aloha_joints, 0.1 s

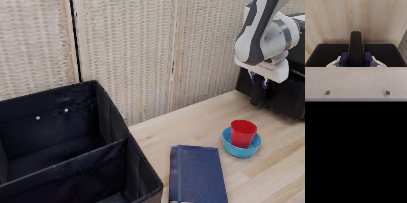R joints 4 19 -35 -136 -16 159 122, 450 -300 129, -1 -32 -95, 100 -2 0, 33. Camera -88 508 551, 73 -47 -50, -54 -84 2
[0.067, 0.340, -0.605, -2.366, -0.280, 2.784, 2.136, 0.41]

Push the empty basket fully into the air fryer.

[0.010, 0.362, -0.582, -2.322, -0.245, 2.776, 2.076, 0.34]
